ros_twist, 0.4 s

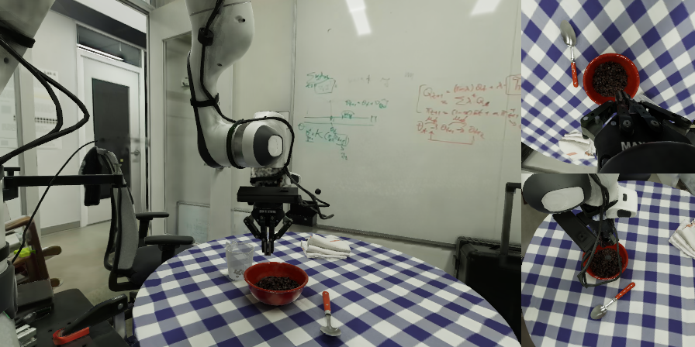R 547 39 115, 1 -1 -100, -53 85 -2, 6. Camera 19 -385 374, 76 65 -9, 65 -76 2

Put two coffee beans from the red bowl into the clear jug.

twist: {linear: {x: 0.022, y: 0.115, z: 0.002}, angular: {x: 0.00, y: 0.00, z: 0.00}}
gripper: {position: 0.000}
